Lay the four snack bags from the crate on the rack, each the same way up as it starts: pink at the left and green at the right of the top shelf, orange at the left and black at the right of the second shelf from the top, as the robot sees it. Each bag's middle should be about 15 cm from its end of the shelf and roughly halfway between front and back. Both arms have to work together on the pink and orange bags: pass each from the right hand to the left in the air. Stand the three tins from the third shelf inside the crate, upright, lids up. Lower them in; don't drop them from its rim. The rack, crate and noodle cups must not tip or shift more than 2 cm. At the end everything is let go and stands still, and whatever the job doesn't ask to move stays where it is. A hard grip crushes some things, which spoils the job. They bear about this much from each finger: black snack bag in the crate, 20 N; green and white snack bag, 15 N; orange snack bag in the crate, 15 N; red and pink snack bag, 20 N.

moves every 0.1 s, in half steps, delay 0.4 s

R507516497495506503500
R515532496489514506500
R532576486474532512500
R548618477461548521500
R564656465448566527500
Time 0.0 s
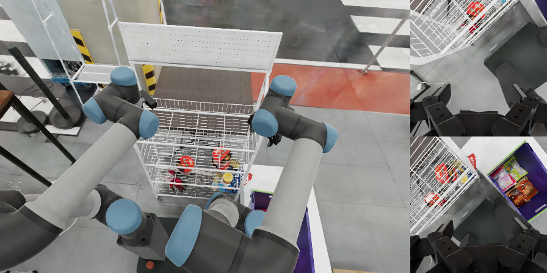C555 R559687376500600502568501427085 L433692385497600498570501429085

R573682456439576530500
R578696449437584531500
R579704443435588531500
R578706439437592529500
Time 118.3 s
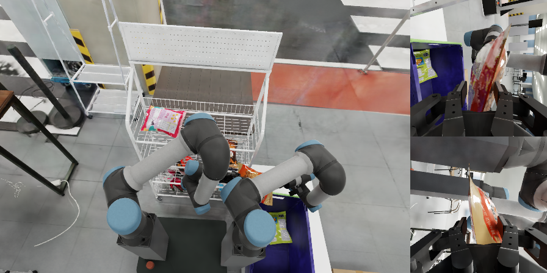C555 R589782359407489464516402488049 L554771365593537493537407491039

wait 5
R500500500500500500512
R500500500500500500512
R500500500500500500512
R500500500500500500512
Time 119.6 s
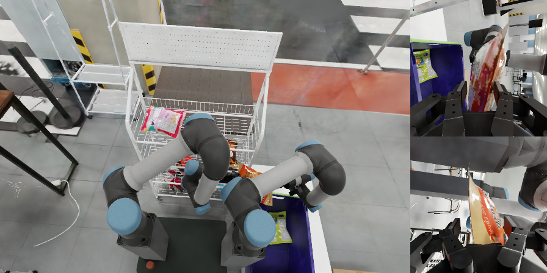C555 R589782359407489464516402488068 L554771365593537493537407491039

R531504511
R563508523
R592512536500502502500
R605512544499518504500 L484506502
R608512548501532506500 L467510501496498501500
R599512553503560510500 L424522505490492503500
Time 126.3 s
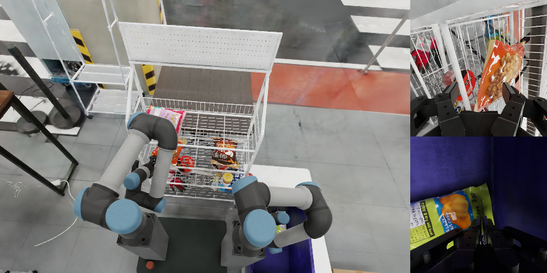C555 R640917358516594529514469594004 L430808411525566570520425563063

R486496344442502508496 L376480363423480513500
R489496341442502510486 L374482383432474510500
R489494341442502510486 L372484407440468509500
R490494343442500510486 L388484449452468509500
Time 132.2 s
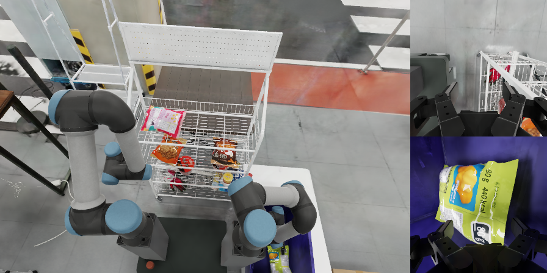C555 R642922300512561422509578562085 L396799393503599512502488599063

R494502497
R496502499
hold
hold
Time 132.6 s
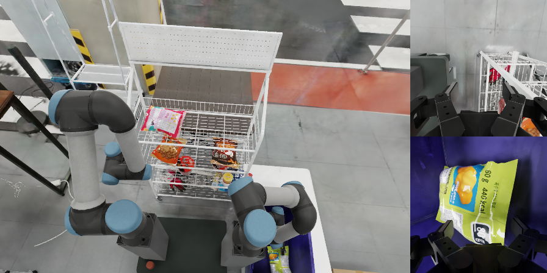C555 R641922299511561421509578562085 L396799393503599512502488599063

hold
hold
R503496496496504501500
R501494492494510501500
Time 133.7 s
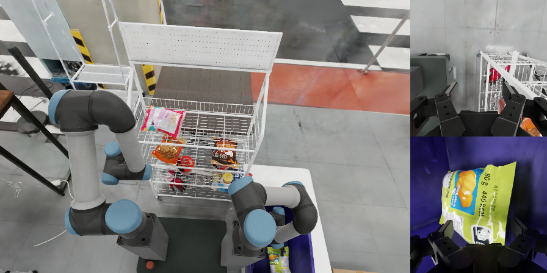C555 R640921298506558419512580559085 L396799393503599512502488599063

R505472493
R505482497
R504490499
R504494499
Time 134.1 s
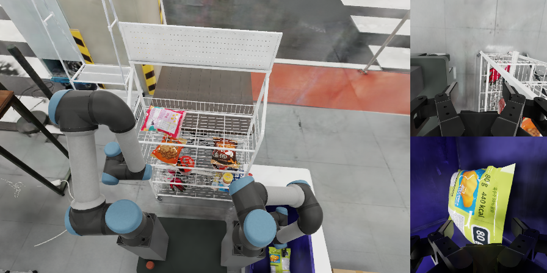C555 R640916295502557418511582557085 L396799393503599512502488599063

R504496501
hold
hold
hold
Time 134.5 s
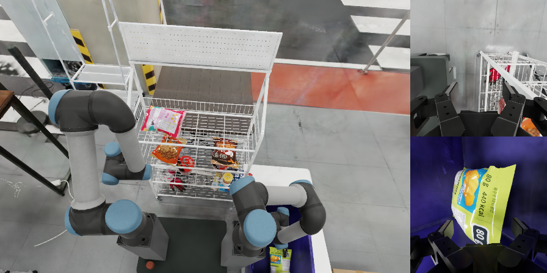C555 R640914295501557418509582557085 L396799393503599512502488599063

hold
hold
hold
R501492496500500502500
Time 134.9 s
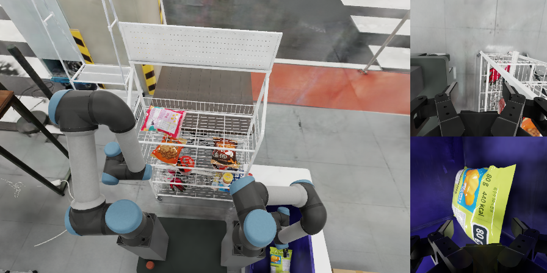C555 R641913295500557418509582557085 L396799393503599512502488599063

R499482492501498504500
R500468488505500507500
R500458484507500509500
R501450482508502511500
R499446478510504514500
R499442476510502514500
R500440474512502512500
R499448476511500510500
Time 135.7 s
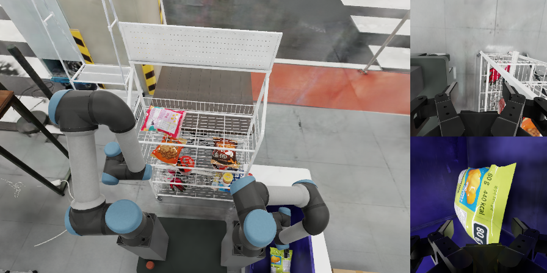C555 R641911294500558419507581558085 L396799393503599512502488599063

R499454478509500507500
R501472492507500505500
R501486506
R501494510502500502483
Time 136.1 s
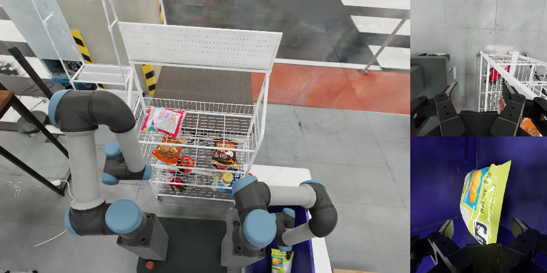C555 R641904291495562422503579562085 L396799393503599512502488599063

R501498510502500502483
R499500506500500502483
R499500504
R500500502500500500490
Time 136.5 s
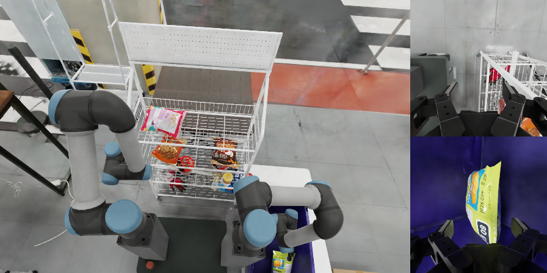C555 R641900290494564424501576564085 L396799393503599512502488599063

hold
hold
hold
R500502500
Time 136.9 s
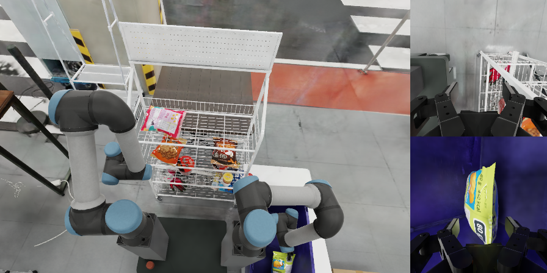C555 R641900290493565424501576565068 L396799393503599512502488599063

R501506496
R499508494
R497512492
R495510493
R495508493
R495506495
R493504495
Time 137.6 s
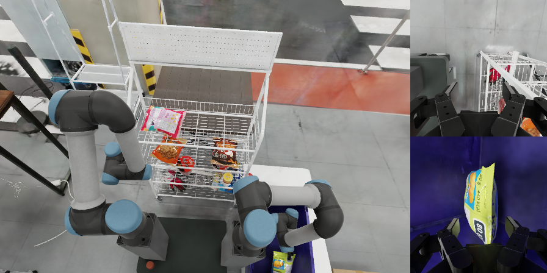C555 R642900290493565424501576565068 L396799393503599512502488599063

R493504495
R493504495
R493504495
R494502497
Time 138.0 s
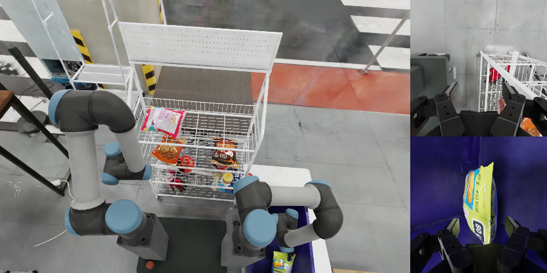C555 R642901290494565424502576565068 L396799393503599512502488599063

R496502497
hold
hold
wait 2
R501502506
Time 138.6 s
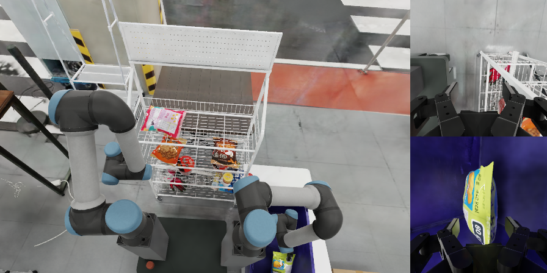C555 R641901289493565424501576565068 L396799393503599512502488599063

R502504512
R502504512500500500488
R501504510500500500488
R501502508500500500488
R501502506
R501500506500500500494
R499500504
R499500504
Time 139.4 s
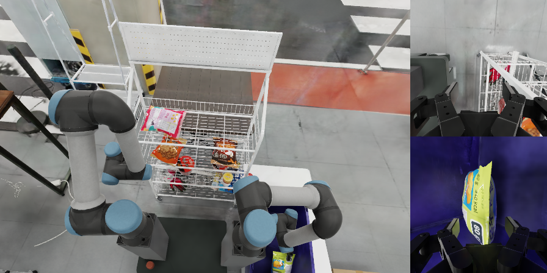C555 R641902290493564424501576564065 L396799393503599512502488599063

hold
hold
hold
hold
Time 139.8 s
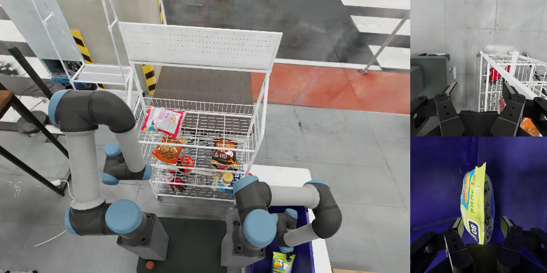C555 R641902291493564424501577564056 L396799393503599512502488599063

hold
R502498498500500500506
R502496498500500500506
R502498500500500500496
R502500502
R502502502500500500495
R502502500500500500492
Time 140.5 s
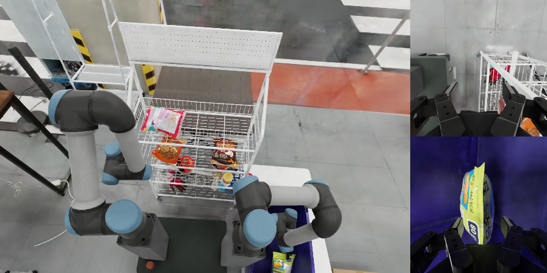C555 R641902291493564424501576564056 L396799393503599512502488599063

hold
hold
hold
hold
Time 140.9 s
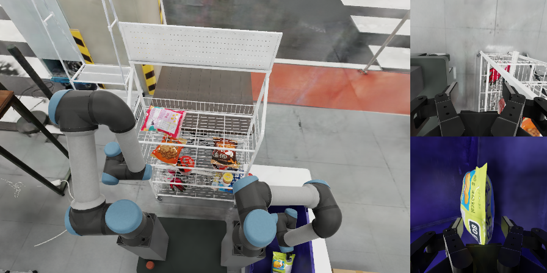C555 R641902291493564424501576564055 L396799393503599512502488599063

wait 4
R496500497500500500506
R496498497500500500506
R496500499500500500496
R498502502
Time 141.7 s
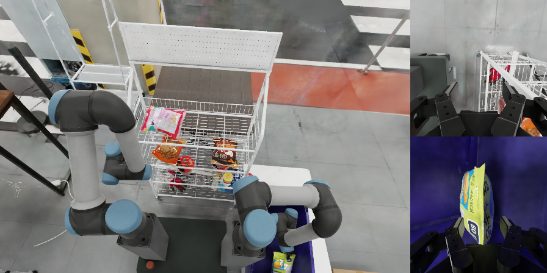C555 R641902291493564424501576565054 L396799393503599512502488599063

R498502502500500500495
R498502502500500500492
hold
hold
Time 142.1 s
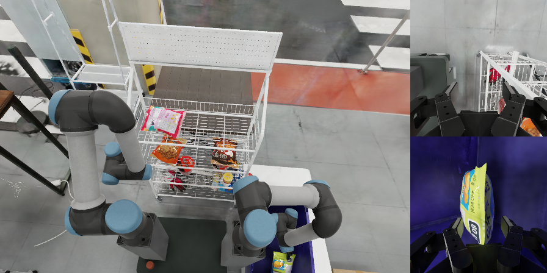C555 R641902291493565424501576565057 L396799393503599512502488599063

hold
hold
hold
hold
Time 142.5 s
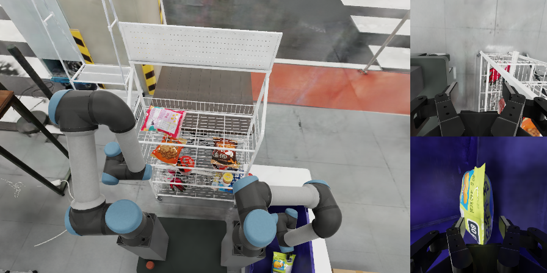C555 R641902291493564424501576565051 L396799393503599512502488599063

R498498500500500500506
R498496498500500500506
R500498500
R500502502
R502502502500500500496
R502502500500500500494
R502500500500500500494
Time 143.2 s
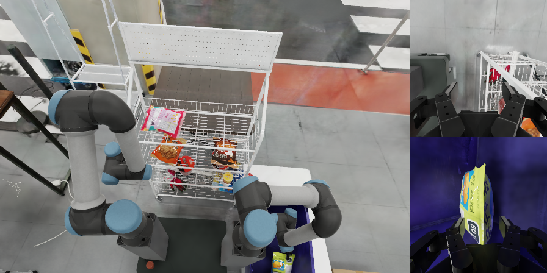C555 R641902291493564424501576565053 L396799393503599512502488599063

R502500500500500500494
hold
hold
hold
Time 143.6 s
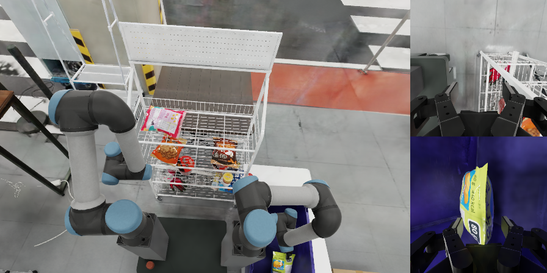C555 R641902291493564424501576564056 L396799393503599512502488599063

hold
R500498498500500500506
R501496496500500500506
R500498498500500500496
R502500500
hold
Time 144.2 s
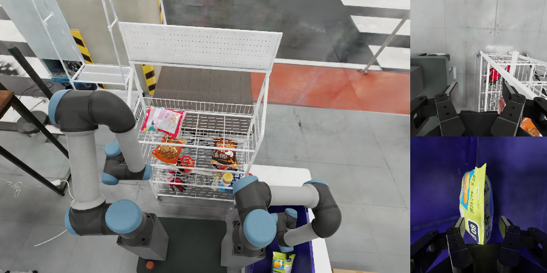C555 R641903291493564424501576564051 L396799393503599512502488599063

R502500502500500500493
hold
hold
hold
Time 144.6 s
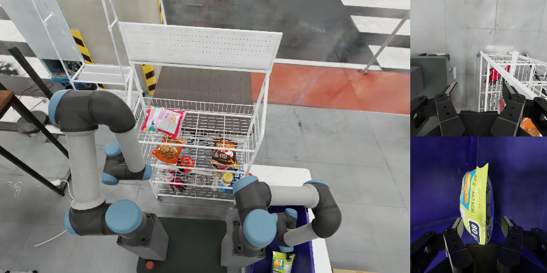C555 R641903291493564424501576565055 L396799393503599512502488599063

hold
hold
hold
R500498498500500500506
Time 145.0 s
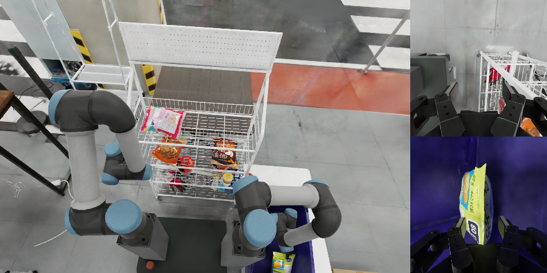C555 R641903291493564424501576564049 L396799393503599512502488599063

R501496496500500500506
R500498498
R502500500
R502502500500500500496
R502502500500500500493
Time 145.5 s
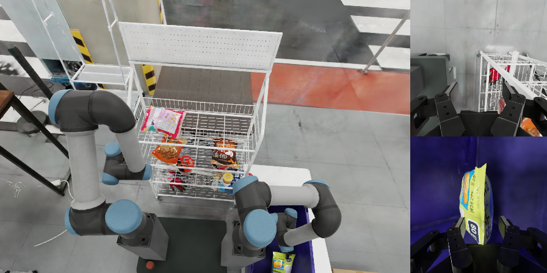C555 R641903291493564424501576564050 L396799393503599512502488599063

R502500500500500500493
R500500500500500500493
hold
hold
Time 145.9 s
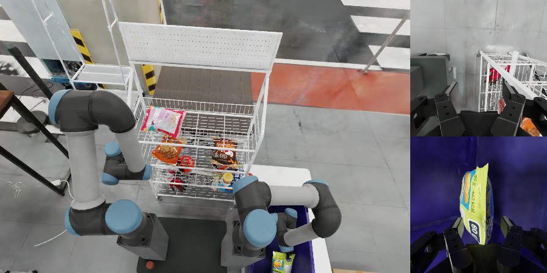C555 R641903291493564424501576564056 L396799393503599512502488599063

hold
hold
R498498498500500500506
R499496496500500500506
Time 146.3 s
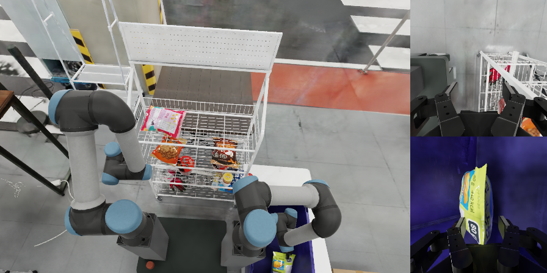C555 R641903292493564424501576564049 L396799393503599512502488599063

R498498498
R500500500
R502502502500500500496
R502502502500500500493
R502502502500500500493
R502502500500500500493
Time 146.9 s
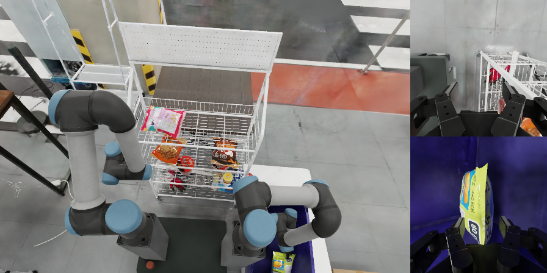C555 R641903291493564424501576565053 L396799393503599512502488599063

R500500500
hold
hold
hold
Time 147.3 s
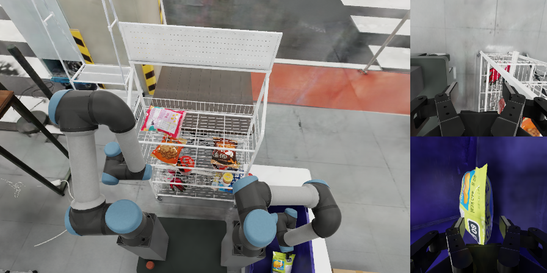C555 R641903292493564424501576565050 L396799393503599512502488599063

R500498498500500500506
R501496496500500500506
R500498498
R500502500
R500502502500500500496
R500502502500500500494
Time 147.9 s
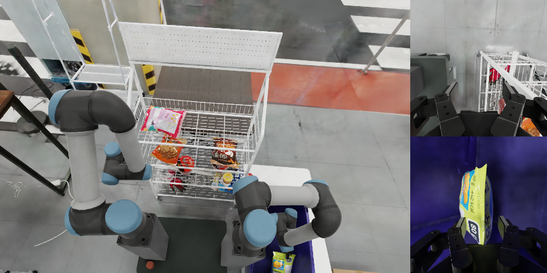C555 R641903292493564424501576565048 L396799393503599512502488599063

R500502502500500500494
R500500500500500500494
R498500500
hold
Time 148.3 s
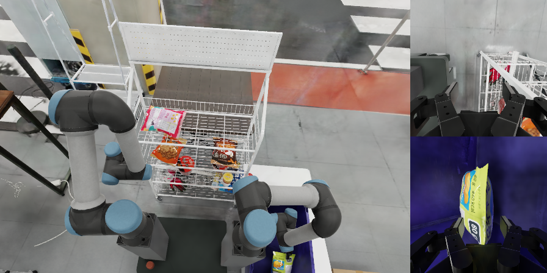C555 R641903292493564424501576565054 L396799393503599512502488599063

hold
hold
R498498498500500500506
R499498496500500500506
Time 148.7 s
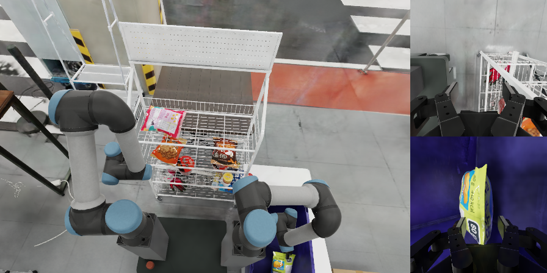C555 R641903292493564424501576565048 L396799393503599512502488599063

R498500498
R500502502
R500502502500500500496
R500502502500500500493
R500502502500500500493
R500502500500500500493
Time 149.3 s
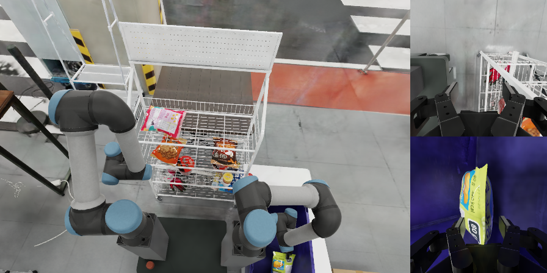C555 R641903292493565424501576565052 L396799393503599512502488599063

hold
hold
hold
hold
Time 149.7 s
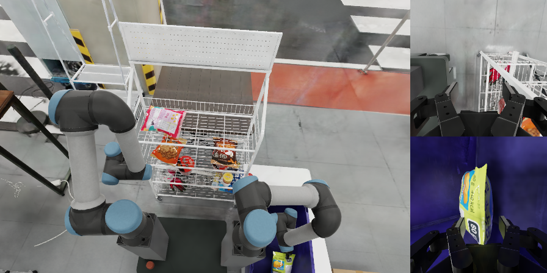C555 R641903292493564424501576565049 L396799393503599512502488599063

R499486504
R501470506
R501446510
R504424515
R506422515
R506428515
R506448511
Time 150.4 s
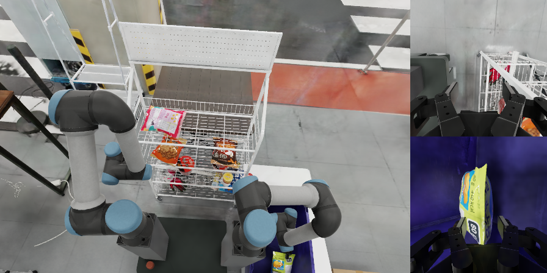C555 R641902292493564424501576565047 L396799393503599512502488599063

R505466507
R505480505
R506488503
R506492503
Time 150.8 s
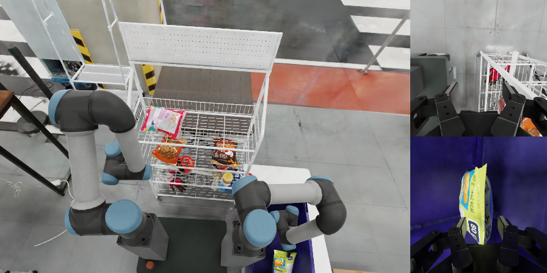C555 R640894293493564424501576564047 L396799393503599512502488599063

R506492503
R506494501
R504496501
hold
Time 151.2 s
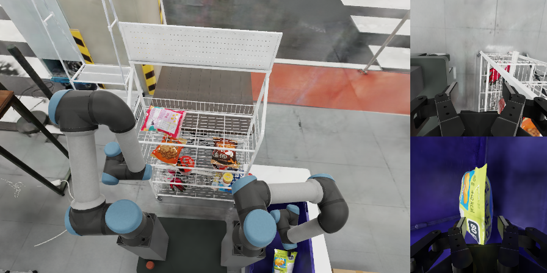C555 R640891294493564424501576564047 L396799393503599512502488599063

hold
hold
hold
R494488511502498502500
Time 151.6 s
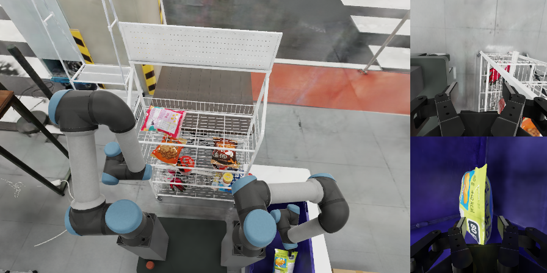C555 R641890294493564424501576565047 L396799393503599512502488599063

R491474521504496503500
R476436551511490506500
R463404575515484508500
R453372600521478509500
R445348617525474510500
R441334625527470510500
R439326631529466508500
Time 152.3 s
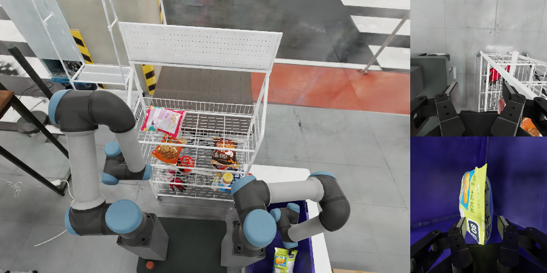C555 R640887297494566425499575566047 L396799393503599512502488599063

R439322631529460508500
R439320631529456508500
R441318631529448506500
R443316629529442506500
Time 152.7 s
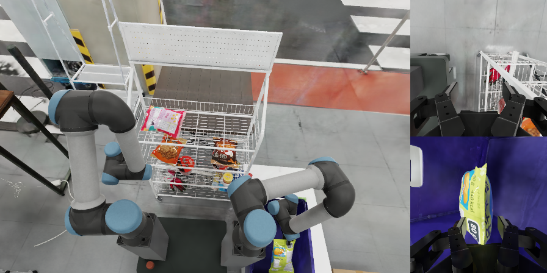C555 R634870310499573431490568572047 L396799393503599512502488599063

R447314628530432504500
R451312628528426502500
R455310627525418498500
R460306625523414493500
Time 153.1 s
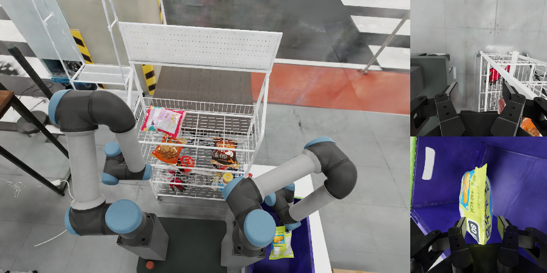C555 R628849326508581441474559577047 L396799393503599512502488599063

R466304622520410487500
R472302621517408480500
R477298618514408472500
R481296616513408466500
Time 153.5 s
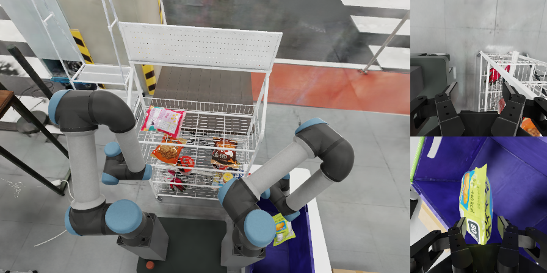C555 R622826341522587456451549572047 L396799393503599512502488599063

R482294613512412461500
R482292609511414455500
R479290604509418451500
R477288602510422447500
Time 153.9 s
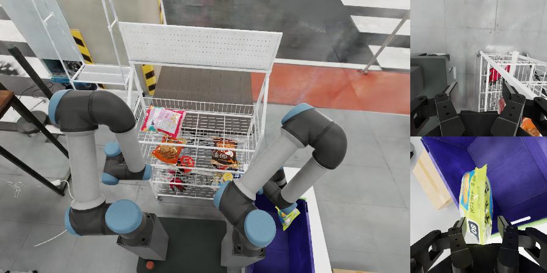C555 R619803356542587475431549553047 L396799393503599512502488599063

R472286597510426443500
R468284594511430441500
R459282587511434439500
R454282582511438437500
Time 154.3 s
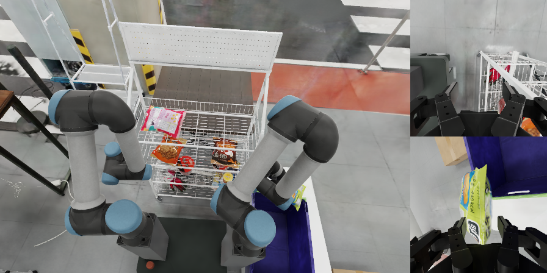C555 R617778370562579498425559529047 L396799393503599512502488599063

R440282576513442435500
R433282571516446434500
R418286563520448434500
R407288555524450435500
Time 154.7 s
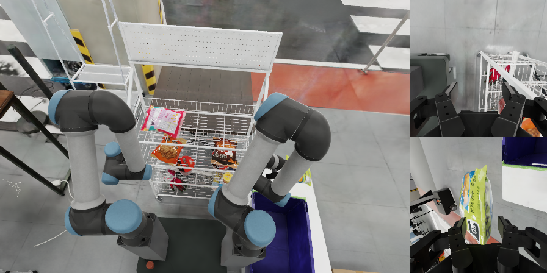C555 R614752381576561523435575511047 L396799393503599512502488599063

R388298548525450437500
R372304544527450439500
R353320539527446441500
R339330537526444443500
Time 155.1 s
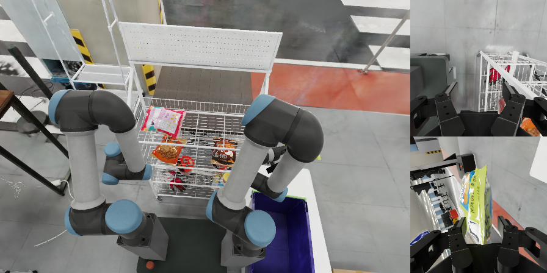C555 R607729390581541542453588503047 L396799393503599512502488599063

R321354535522442445500
R305372532518440446500
R291404530512438447500
R280432529505438448500
